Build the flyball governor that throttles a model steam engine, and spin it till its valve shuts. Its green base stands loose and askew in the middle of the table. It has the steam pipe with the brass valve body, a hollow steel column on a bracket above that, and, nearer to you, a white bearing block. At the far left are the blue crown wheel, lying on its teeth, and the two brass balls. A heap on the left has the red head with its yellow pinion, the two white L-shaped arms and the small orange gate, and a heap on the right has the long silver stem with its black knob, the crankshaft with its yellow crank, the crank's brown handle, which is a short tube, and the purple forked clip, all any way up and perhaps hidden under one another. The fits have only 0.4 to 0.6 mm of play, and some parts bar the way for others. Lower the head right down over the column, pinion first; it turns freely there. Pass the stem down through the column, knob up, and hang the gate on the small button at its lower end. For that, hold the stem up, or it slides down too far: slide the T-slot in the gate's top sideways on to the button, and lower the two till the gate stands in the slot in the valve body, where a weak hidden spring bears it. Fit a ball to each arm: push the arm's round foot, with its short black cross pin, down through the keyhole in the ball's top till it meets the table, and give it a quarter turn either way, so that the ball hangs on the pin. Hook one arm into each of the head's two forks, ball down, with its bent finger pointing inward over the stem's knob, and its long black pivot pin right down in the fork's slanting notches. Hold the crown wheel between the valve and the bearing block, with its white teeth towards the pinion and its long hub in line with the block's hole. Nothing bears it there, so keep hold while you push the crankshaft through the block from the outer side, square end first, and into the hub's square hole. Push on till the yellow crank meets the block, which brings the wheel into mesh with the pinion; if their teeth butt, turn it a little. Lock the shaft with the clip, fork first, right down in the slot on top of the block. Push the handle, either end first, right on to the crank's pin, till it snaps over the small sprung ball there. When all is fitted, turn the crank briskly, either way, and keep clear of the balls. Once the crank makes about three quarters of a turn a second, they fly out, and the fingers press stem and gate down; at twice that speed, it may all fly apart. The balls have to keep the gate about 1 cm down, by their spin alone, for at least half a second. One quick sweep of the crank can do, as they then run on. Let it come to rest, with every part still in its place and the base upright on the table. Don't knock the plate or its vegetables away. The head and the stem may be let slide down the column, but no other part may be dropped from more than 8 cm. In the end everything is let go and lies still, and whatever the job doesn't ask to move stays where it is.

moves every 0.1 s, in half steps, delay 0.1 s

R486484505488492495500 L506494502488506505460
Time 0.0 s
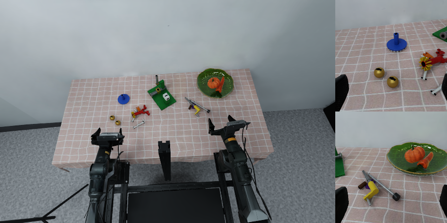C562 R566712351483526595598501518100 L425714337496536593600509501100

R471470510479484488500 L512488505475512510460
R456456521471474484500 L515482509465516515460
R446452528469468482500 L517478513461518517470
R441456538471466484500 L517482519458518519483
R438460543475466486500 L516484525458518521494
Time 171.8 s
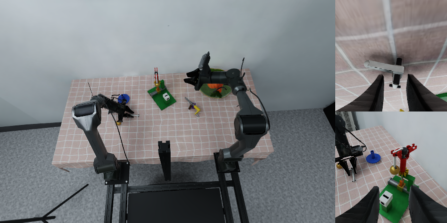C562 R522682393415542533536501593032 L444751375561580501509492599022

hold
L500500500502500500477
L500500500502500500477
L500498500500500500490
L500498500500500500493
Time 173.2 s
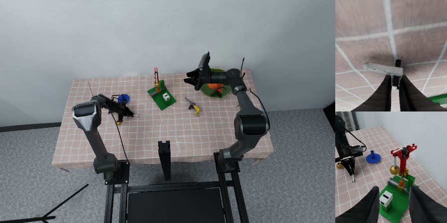C562 R522682393415542533536501593032 L443750375559581500510492599007

L488436501
L490426503
L492424501
L494446502
L496468500
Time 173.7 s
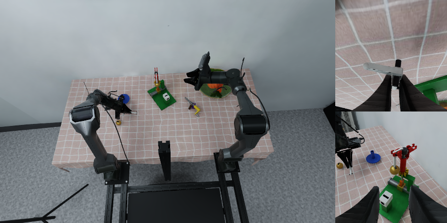C562 R522682393415542533536501593032 L442738375559581501510491599007

L496484500
L496488502
L496490502
L496490502
L498492502
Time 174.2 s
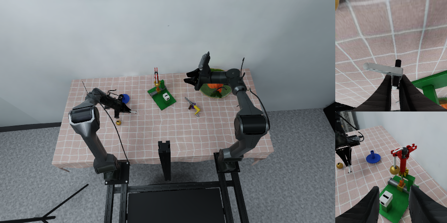C562 R522682393415542533536501593032 L442737375559580500510492599007

L498494502
L500496502
hold
hold
hold
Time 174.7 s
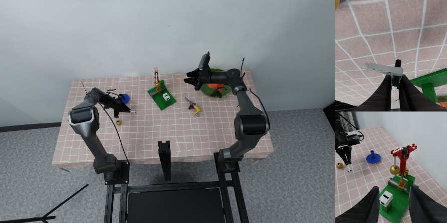C562 R522682393415542533536501593032 L441737375560580500510492599007

hold
L482488495501500510493
L465474489505500518493
L439484483508502533493
L423504478509504541493
L411518477509506545493
L407524479510506547493
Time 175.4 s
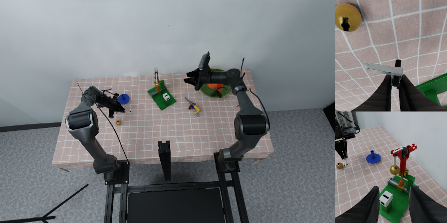C562 R522682393415542533536501593032 L431733372544590503515489598007

L403520483512506549493
L403514483514508549493
L403508485514510549493
L403502487516510549493
L404494491516512547493
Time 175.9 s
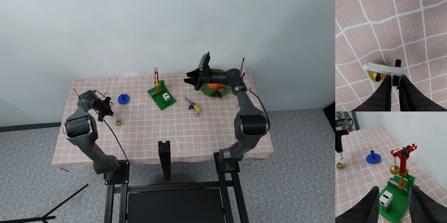C562 R522682393415542533536501593032 L412735368513599510525487596007

L406490493518514548493
L412484497518516548493
L416480500518518548493
L422476502518520548493
L425472504519524546493
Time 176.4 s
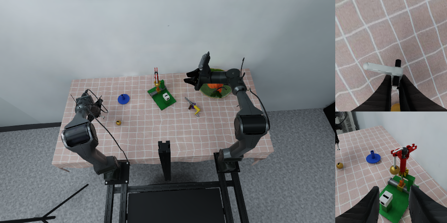C562 R522682393415542533536501593032 L395731366484597521540487591007

L433470507521526544493
L441468510521528544493
L453466512519532542493
L461466515519534540493
L475468516517536537493
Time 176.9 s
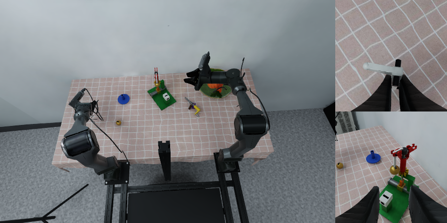C562 R522682393415542533536501593032 L384724367464586536559491581007

L485468517517540535494
L498472520515542533494
L506476521516544531493
L523482520514548527494
L535486517512550523493
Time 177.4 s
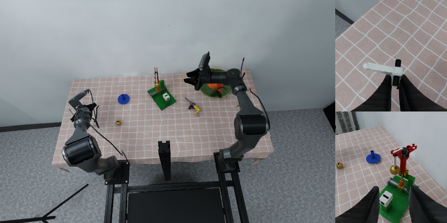C562 R522682393415542533536501593032 L381719369457572554579500561007

L549494514511552519493
L557498510509554517494
L570506505507556515494
L578512502505556510494
L589518495504556504494
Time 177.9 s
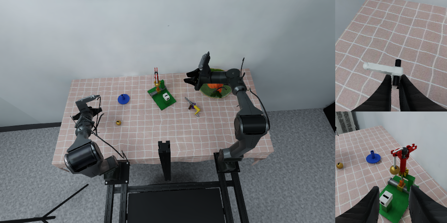C562 R522682393415542533536501593032 L391719369470565570594509532007

L593522489502556500494
L598526481500554496494
L598528475498552496494
L597528469496548494494
L595528465497546492494
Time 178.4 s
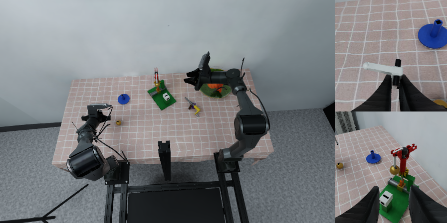C562 R522682393415542533536501593032 L407723366495565575599510498007

L593530459495544490494
L589528459495542488494
L569520467495532490494
L560520471495528490494
L552520472495524490494
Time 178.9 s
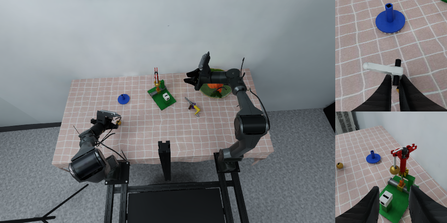C562 R522682393415542533536501593032 L419727360513568572597506477007

L552520472497522490494
L548520476497522492494
L540516481497518492494
L527518488497514492494
L521522492497510492494
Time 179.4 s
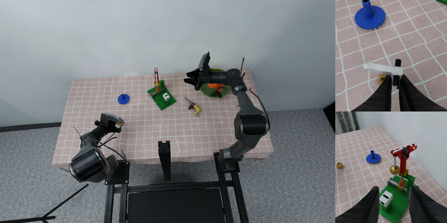C562 R522682393415542533536501593032 L425730356523568569594503466007

L518524495496508494494
L516522497498506494494
L516522499499506492494
L514522497499506492494
L516516497499506492494
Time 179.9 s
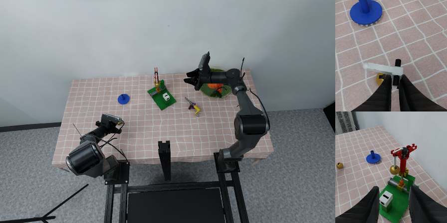C562 R522682393415542533536501593032 L425733356524569568593503464007

L518508495499506492494
L518506495499504492494
L518504495499504492494
L518504495499504492494
L518504495499504492494
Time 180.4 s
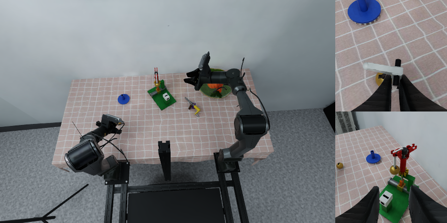C562 R522682393415542533536501593032 L425734356525570568593503463007

L514504495501502492494
L510502497
L506502498
hold
hold
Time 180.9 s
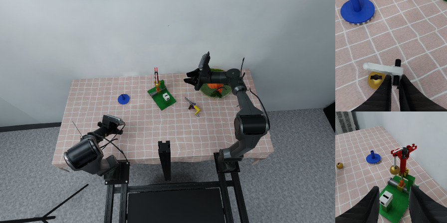C562 R522682393415542533536501593032 L428735356528569567593499462007

hold
hold
L487498515500490500494
L478496526500482500494
L471494532500478502494
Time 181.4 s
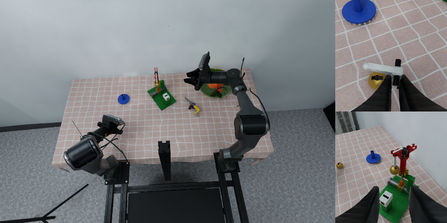C562 R522682393415542533536501593032 L427735357527568568594498465007

L474496526500484504494
L476498522500490504494
L478500520
L483498517
L487498513
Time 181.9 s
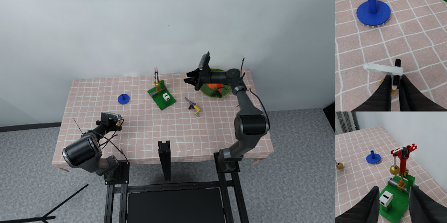C562 R522682393415542533536501593032 L424735361522568570596498472007

L489500509
L489500507
L490500505
L492500505
L492500505
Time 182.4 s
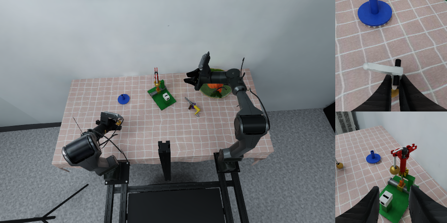C562 R522682393415542533536501593032 L423735361522568570596498472007

L494500506
L494500504
L494502504
L494504504
L496506504
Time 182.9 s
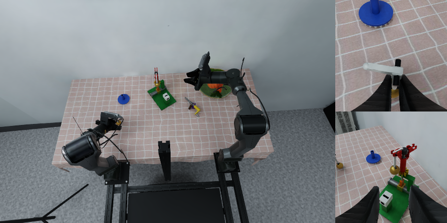C562 R522682393415542533536501593032 L423735361521568570596499472007

L496506502
L498506502
L500506500
L502508500
L502510498
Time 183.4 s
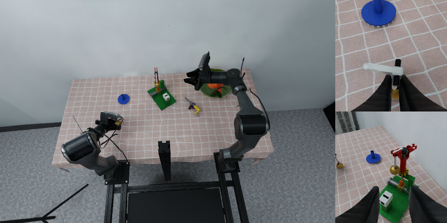C562 R522682393415542533536501593032 L422736362520568571596500473007

L504512496
L504516494
L504514494
L505514492
L505516488494502500494
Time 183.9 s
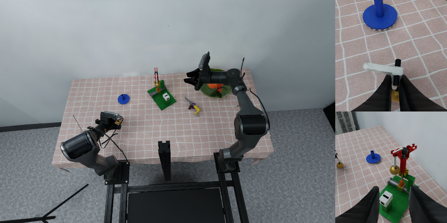C562 R522682393415542533536501593032 L422736363520566572596501473007

L505516488494502500494
L503516488492502501494
L501514488492500501494
L501514488492500499494
L503512490494500500494
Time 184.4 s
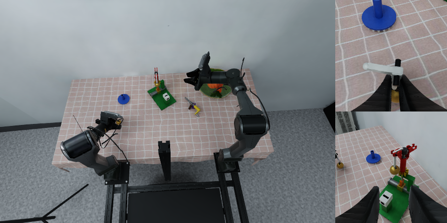C562 R522682393415542533536501593032 L422736363521566572596500473007

L503512490
L503512490
L501510492
L501510492
L501510492
L501510492
L501510492
L501510492
L501508492
L501508492
L501510492
L500504494
L500498496498500502494
L498494498
L496490500500500502494
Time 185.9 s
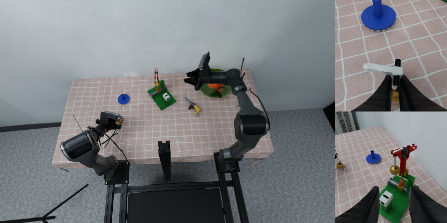C562 R522682393415542533536501593032 L422736363521566572596499473007

L498478502
L496466502
L482472497
L468476494506500502494
L472476502508502503494
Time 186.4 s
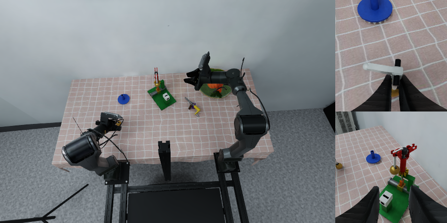C562 R522682393415542533536501593032 L422736360521570568596498472007

L472480502508502503494
L474478504508502501494
L474478504510502501494
L481478509510504501494
L485478509510504501494
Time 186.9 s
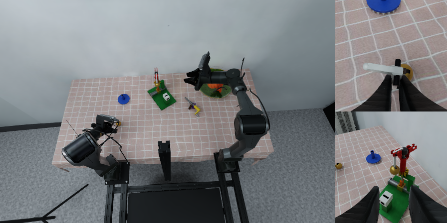C562 R522682393415542533536501593032 L417737356520571567596498473007

L485478509510504501494
L481478509510504501494
L481480509508504503494
L481480509508504503494
L483480509510504503494
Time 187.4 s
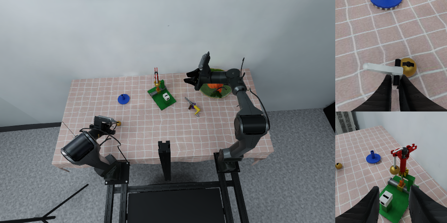C562 R522682393415542533536501593032 L415738354521572566596498472007

L489478513510504503494
L491476515510502503494
L493476517510502503494
L493476517510502503494
L493476517510502503494
L493476517510502503494
